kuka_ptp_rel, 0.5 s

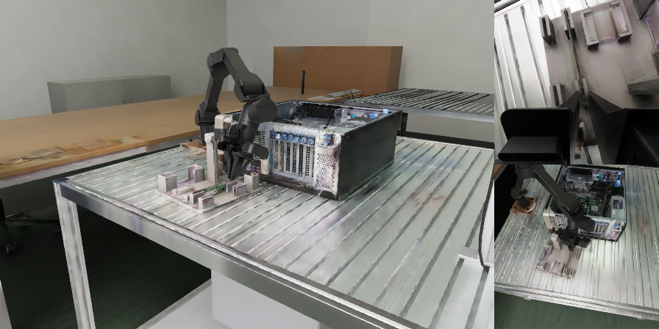R joints 3 132 104 -47 25 78, 500 -47 47, 25 -41 -88, -96 -24 -16, 9. Camera 1390 -309 373, -90 31 -30, 32 95 0

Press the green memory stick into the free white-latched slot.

PTP_REL {A1 0.08, A2 0.05, A3 0.41, A4 -0.30, A5 0.28, A6 0.48}
GRIP(0.0)
